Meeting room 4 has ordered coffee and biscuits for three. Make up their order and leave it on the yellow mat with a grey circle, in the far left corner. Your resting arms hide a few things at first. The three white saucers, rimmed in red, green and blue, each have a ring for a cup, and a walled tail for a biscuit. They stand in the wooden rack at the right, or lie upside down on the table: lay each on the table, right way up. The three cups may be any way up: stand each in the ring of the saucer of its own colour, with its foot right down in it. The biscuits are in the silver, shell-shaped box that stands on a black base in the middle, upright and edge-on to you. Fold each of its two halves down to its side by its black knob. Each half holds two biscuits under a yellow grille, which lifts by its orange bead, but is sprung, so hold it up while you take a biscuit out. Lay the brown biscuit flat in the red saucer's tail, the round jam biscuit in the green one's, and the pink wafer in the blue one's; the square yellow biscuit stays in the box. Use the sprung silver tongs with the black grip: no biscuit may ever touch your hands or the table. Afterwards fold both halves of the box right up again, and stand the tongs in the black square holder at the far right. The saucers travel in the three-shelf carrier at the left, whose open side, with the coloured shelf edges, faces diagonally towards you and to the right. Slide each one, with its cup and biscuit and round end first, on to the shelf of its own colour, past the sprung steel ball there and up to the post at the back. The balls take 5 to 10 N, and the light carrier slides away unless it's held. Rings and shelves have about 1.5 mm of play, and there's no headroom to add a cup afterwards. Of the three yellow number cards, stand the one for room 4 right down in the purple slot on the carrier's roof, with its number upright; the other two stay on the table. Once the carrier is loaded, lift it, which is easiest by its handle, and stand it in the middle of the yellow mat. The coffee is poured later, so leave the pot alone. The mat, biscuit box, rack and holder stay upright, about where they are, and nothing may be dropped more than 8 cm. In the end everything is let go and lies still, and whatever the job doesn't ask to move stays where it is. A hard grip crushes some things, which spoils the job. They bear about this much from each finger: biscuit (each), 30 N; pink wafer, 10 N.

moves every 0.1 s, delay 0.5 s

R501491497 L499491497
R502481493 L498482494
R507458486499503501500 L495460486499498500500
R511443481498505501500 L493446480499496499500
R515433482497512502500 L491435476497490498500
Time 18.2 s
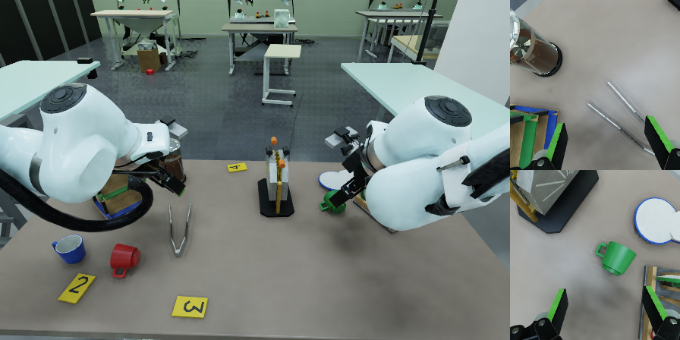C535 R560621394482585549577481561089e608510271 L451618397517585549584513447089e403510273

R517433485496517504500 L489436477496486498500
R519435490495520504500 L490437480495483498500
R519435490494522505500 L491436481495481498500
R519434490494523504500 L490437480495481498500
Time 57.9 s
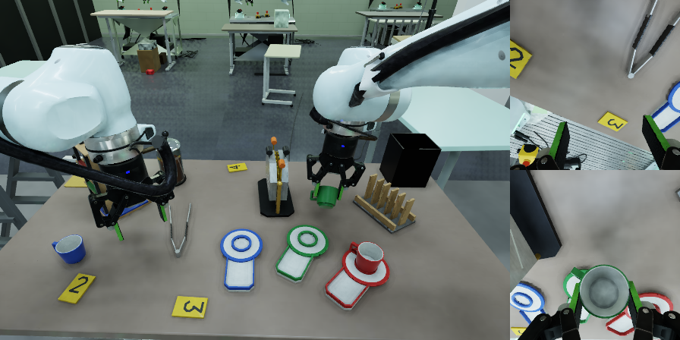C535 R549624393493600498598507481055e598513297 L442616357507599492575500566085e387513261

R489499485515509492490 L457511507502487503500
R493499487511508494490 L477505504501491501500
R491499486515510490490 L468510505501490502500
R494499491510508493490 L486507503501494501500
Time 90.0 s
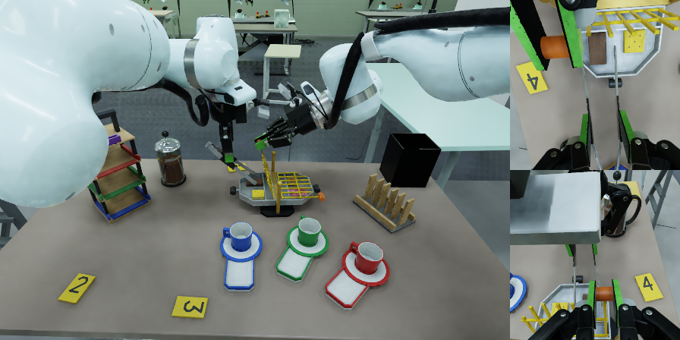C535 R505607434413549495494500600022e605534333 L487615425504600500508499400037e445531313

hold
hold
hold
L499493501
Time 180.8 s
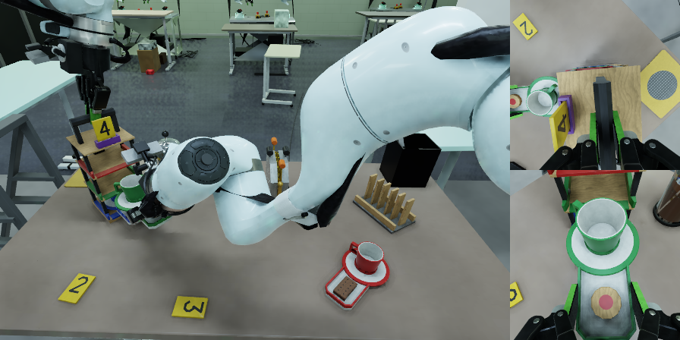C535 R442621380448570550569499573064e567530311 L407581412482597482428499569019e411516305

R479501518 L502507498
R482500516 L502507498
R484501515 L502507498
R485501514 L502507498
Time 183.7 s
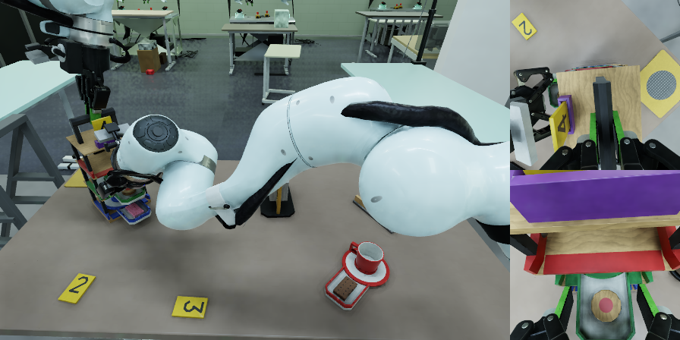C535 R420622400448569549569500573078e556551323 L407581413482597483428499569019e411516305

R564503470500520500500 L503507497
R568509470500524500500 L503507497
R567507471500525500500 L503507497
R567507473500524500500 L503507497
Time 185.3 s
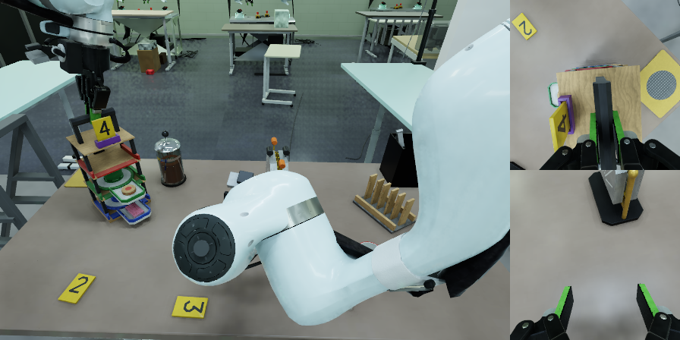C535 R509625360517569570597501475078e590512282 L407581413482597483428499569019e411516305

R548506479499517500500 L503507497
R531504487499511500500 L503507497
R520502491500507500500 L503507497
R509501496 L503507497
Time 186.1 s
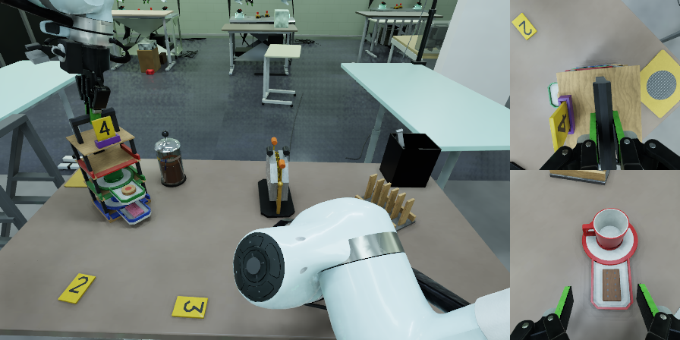C535 R550630343550570551570502429078e605509273 L407581413482597483428499569019e411516305

R502500499 L503507497
L503507497
L503507497
L503507497
L503507497
L503507497
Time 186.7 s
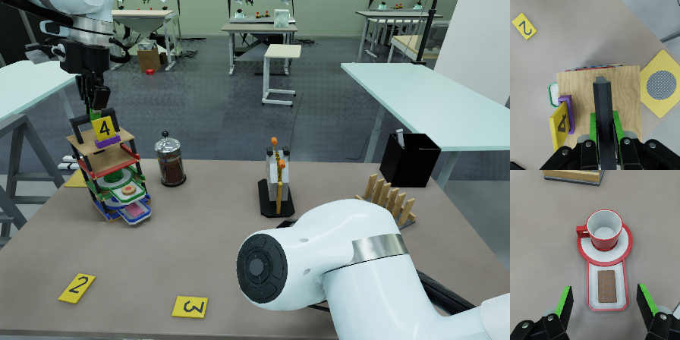C535 R551630342550570550570502428078e605509273 L407581413482597483428499569019e411516305

L503507497
L503507497
R503508503 L503507497
R506516505 L503507497
R509527509499499500500 L503507497
R509532512 L503507497
R507526511 L503507497
R504518507 L503507497
R501506503501500500460 L503507497
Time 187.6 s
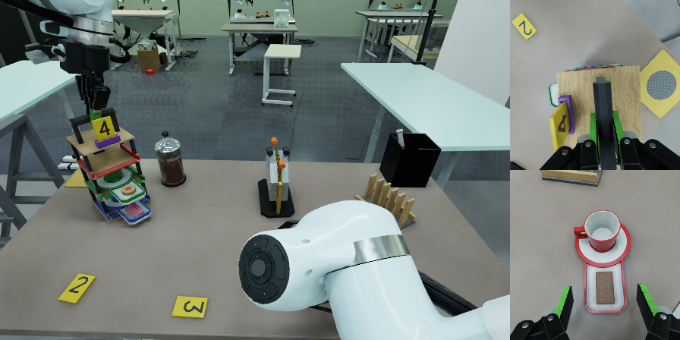C535 R553634343551570550570501428078e603510275 L407581413482597483428499569019e411516305

R500502501500500500460 L503507497
R499501501500500500460 L503507497
R499501501500500500460 L503507497
R499501501500500500460 L503507497
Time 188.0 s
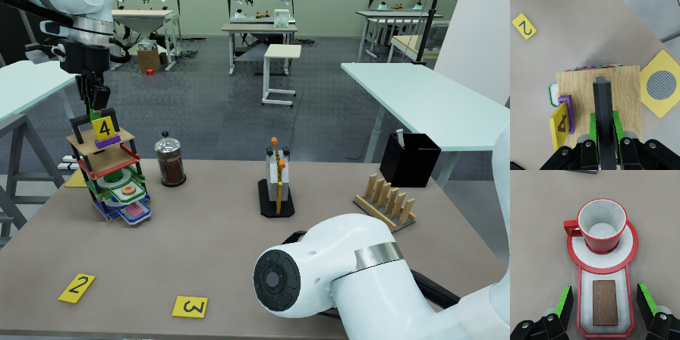C535 R556643346551570550570500428076e599510278 L407581413482597483428499569019e411516305

R499501501500500500460 L503507497
L503507497
L503507497
L503507497
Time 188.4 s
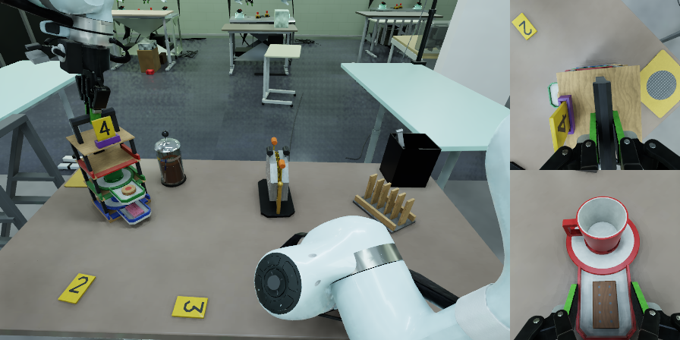C535 R556643346551570550570500428064e598510278 L407581413482597483428499569019e411516305

L503507497
L503507497
L503507497
L503507497
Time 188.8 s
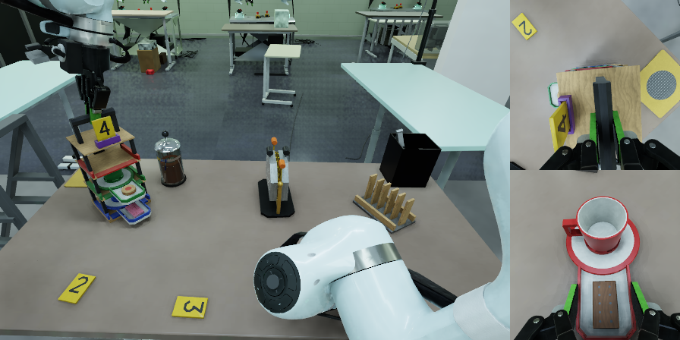C535 R556643347551571550570500428064e601510277 L407581413482597483428499569019e411516305

L503507497
L503507497
R500493500 L503507497
R500485500 L503507497
R500466500 L503507497
R501451499 L503507497
R482452503500492500490 L503507497
R464462508500484499490 L503507497
R447477515501479499490 L503507497
R442483519501477499490 L503507497
R438487519500475499490 L503507497
R440486519501475499490 L503507497
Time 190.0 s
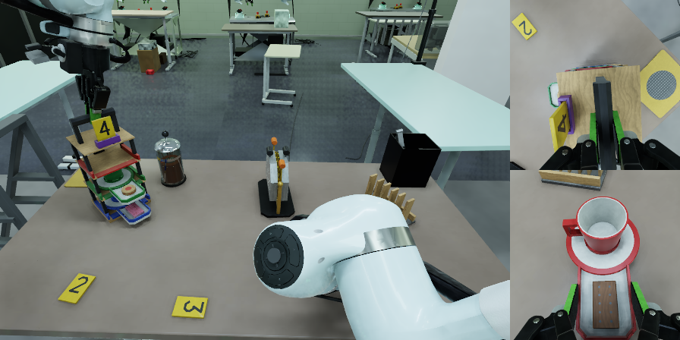C535 R551626348546571554576501435064e606509273 L407581413482597483428499569019e411516305

R439484519501475500490 L503507497
R439485520501475500490 L503507497
R439485520501476500490 L503507497
R439485520501475500490 L503507497
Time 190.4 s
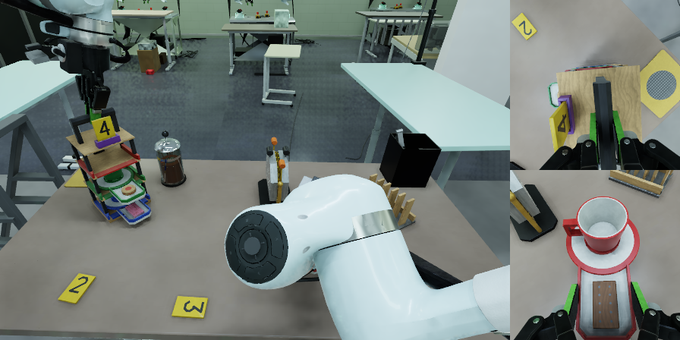C535 R529621354528570565592500461064e604510274 L407581413482597483428499569019e411516305

R438485519501475499490 L503507497
R439484520501475500490 L503507497
R437484520501475500490 L503507497
R437484519501475500490 L503507497
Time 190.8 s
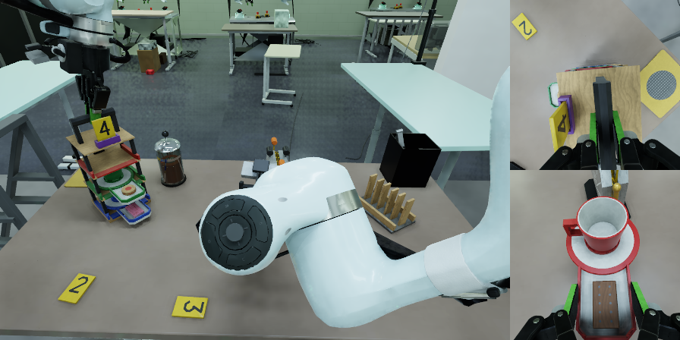C535 R499615363499570571600500502064e595511280 L407581413482597483428499569019e411516305

R438483519501476500490 L503507497
R438484518500476500490 L503507497
R448485516500479500490 L503507497
R457487513500483500490 L503507497
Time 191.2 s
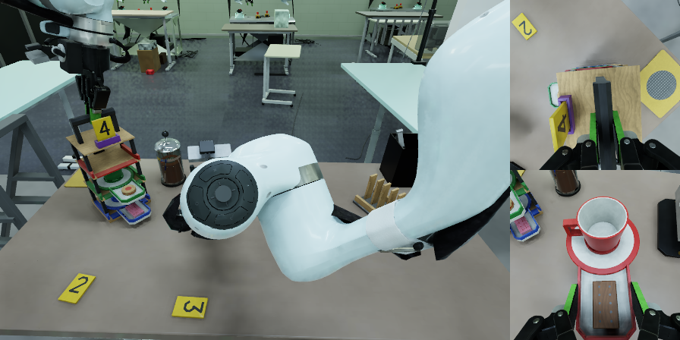C535 R476611369476570567594499535064e587514288 L407581413482597483428499569019e411516305

R472489506500489500490 L503507497
R482490504500493501490 L503507497
R493493502 L503507497
R498494500 L503507497
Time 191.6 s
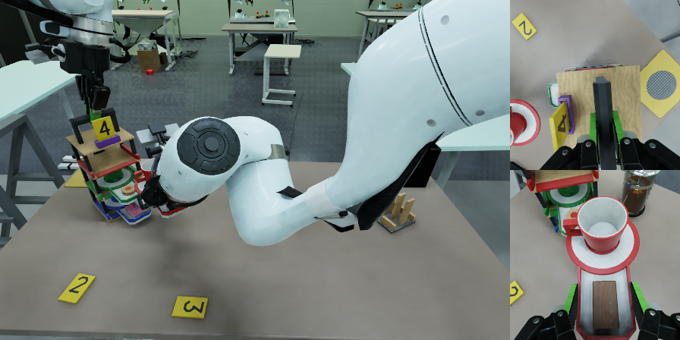C535 R450607377453570554575498567064e577520298 L407581413482597483428499569019e411516305

R500494499 L503507497
R500493499 L503507497
R500494500 L503507497
R500494500 L503507497
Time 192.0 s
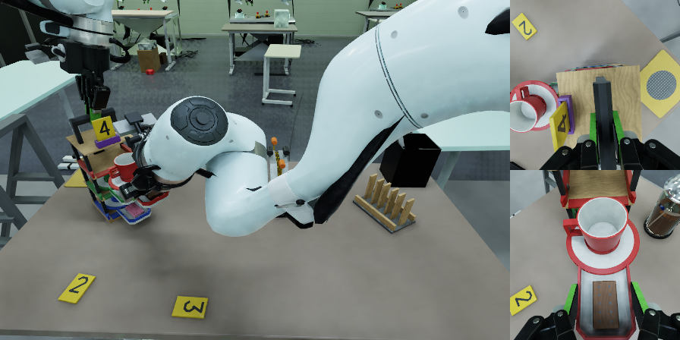C535 R444605379448569550568499573064e573523303 L407581413482597483428499569019e411516305

R500496500 L503507497
R500498499 L503507497
L503507497
L503507497
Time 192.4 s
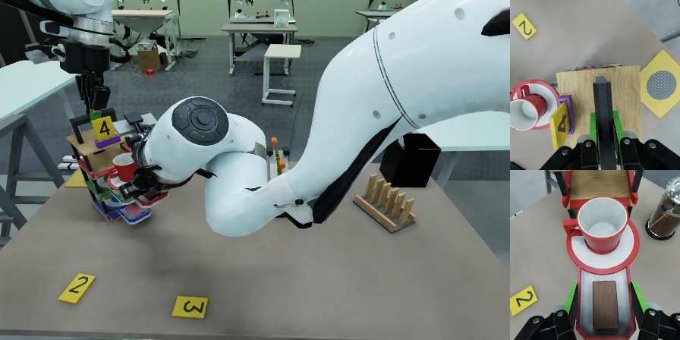C535 R444605379448569550568499573064e573523303 L407581413482597483428499569019e411516305

L503507497
L503507497
L503507497
R495500505 L503507497
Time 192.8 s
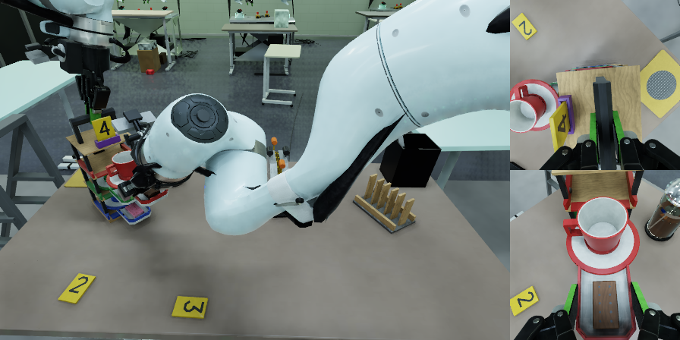C535 R443604378448569550568499573064e573524304 L407581413482597483428499569019e411516305

R489501510499500500490 L503507497
R480502518 L503507497
R475504521 L503507497
R473502523 L503507497
R474501522 L503507497
R477500520 L503507497
R479501518 L503507497
R482501516 L503507497
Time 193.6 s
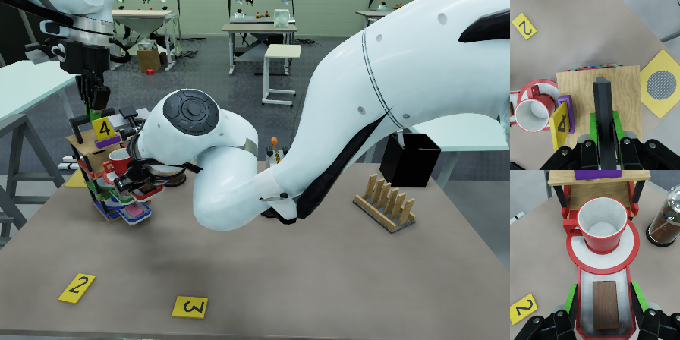C535 R438605384448570549568499573064e569527308 L407581413482597483428499569019e411516305

R484500515 L503507497
R485500514 L503507497
R484500515 L503507497
R485500514 L503507496
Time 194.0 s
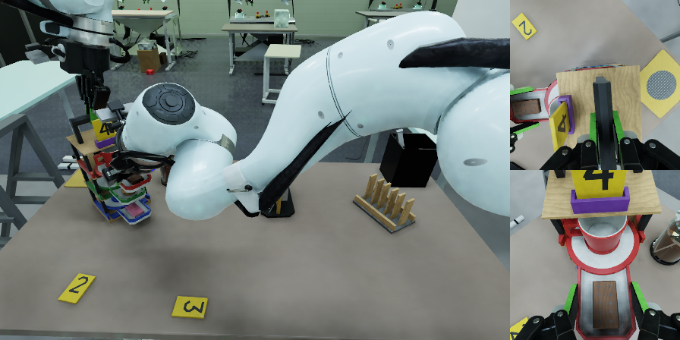C535 R428605393448570549568499573064e563536314 L407581413482597483428499569019e411516305

R487500511 L503507496
R493500506 L503507496
R497500502 L503507496
L503507496
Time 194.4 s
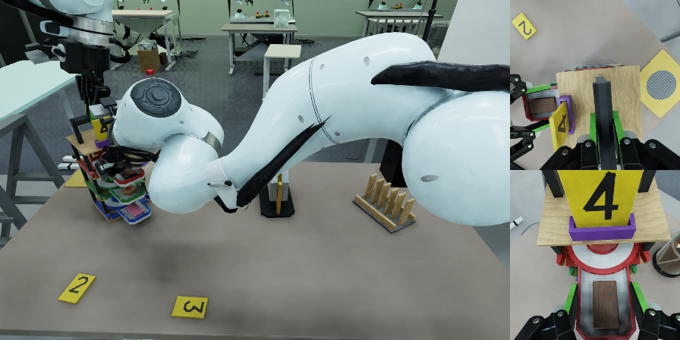C535 R422605398448570549568499573064e559542317 L407581413482597483428499569019e411516305

L503507496
L503507496
L503507496
L503507496
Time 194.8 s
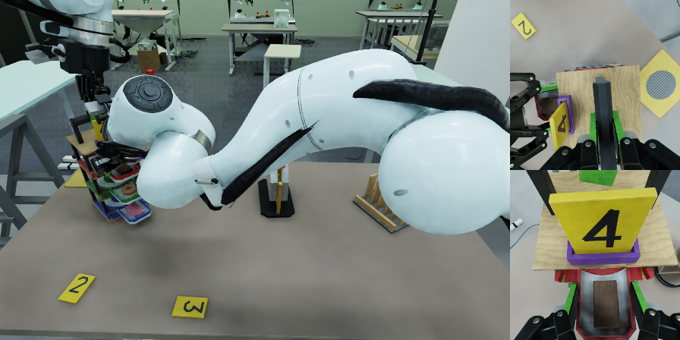C535 R420605400448570549568499573064e556546319 L407581413482597483428499569019e411516305

L503507496
L503507496
L503507496
L503507496
L503507496
L503507496
R499500501500500500514 L503507496
R499500501500500500514 L503507496
R498500501500500500514 L503507496
R499502500500500500507 L503507496
R505500494 L503507496
R510494491 L503507496
R520488483 L503507496
